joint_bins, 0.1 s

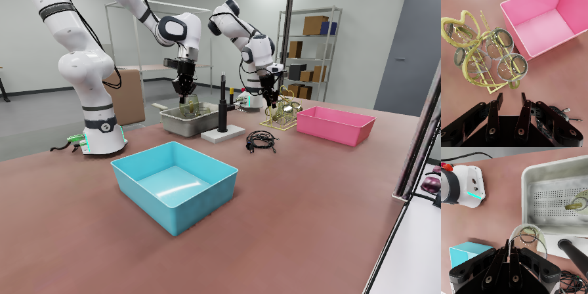R joints 43 -22 25 -151 2 119 -120, 152 -216 206, 4 -23 -97, -10 97 -24, 7. L joints 40 -44 -93 -142 -40 130 -83, 334 236 141, 15 24 -96, 89 -46 2, 46. Camera 990 -823 429, -64 65 -40, 71 70 1

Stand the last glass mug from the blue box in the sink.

132 130 131 130 127 130 122 1 126 128 131 128 129 126 128 133
